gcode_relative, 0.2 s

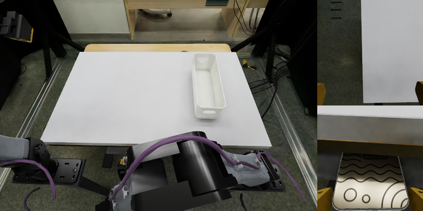R 60 35 20, 87 8 -49, 9 -100 0, 77. L 272 358 376, 44 -1 -90, 0 -100 1, 92. Camera -110 -56 625, 56 4 -83, 3 -100 -2

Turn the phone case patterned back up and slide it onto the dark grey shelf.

T1 G91 G1 X7.0 Y1.0 Z-1.0 A-0.1 B-0.1 C-1.3 S36.0
T2 G91 G1 X0.0 Y0.0 Z0.0 A0.0 B0.0 C0.0 S92.7
